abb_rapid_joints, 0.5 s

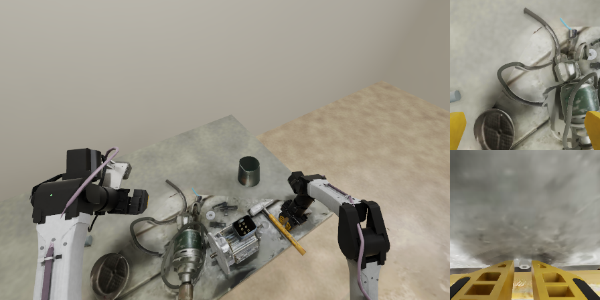R joints 12 130 96 -65 -17 66, 373 -179 14, -20 27 -94, -82 -58 1, 13. L joints 13 77 98 -83 7 12, 279 354 319, 50 -1 -87, -2 -100 0, 94. Camera -42 67 874, 69 1 -72, 4 -100 2
T_ROB_R: MoveAbsJ [11.7,129.6,96.1,-65.1,-17.0,65.5], vmax, fine, tool0;
T_ROB_R: g_MoveTo 12.6;
T_ROB_L: MoveAbsJ [12.9,77.0,98.5,-82.6,7.4,12.3], vmax, fine, tool0;
T_ROB_L: g_MoveTo 94.0;

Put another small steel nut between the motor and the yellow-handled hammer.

T_ROB_R: MoveAbsJ [11.7,129.8,95.9,-65.2,-16.9,65.5], vmax, fine, tool0;
T_ROB_R: g_MoveTo 0.0;
